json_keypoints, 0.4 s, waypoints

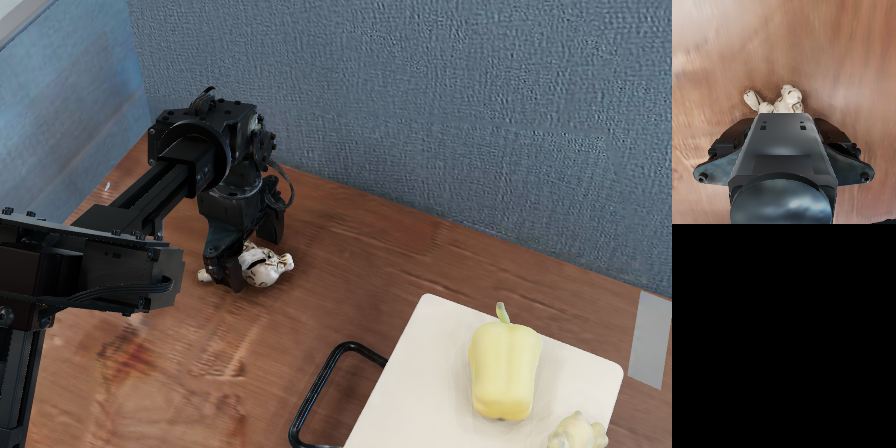R 436 114 21, 1 1 -100, 100 -2 1, 56. Camera 35 -191 633, 58 31 -75, 48 -88 0
{"arm": {"points": [434.3, 113.1, 140.7, 398.1, 115.3, 20.2, 473.8, 113.5, 21.2]}}

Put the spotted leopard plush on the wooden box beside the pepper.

{"arm": {"points": [434.0, 113.0, 139.7, 399.7, 115.1, 19.2, 471.7, 113.5, 20.2]}}
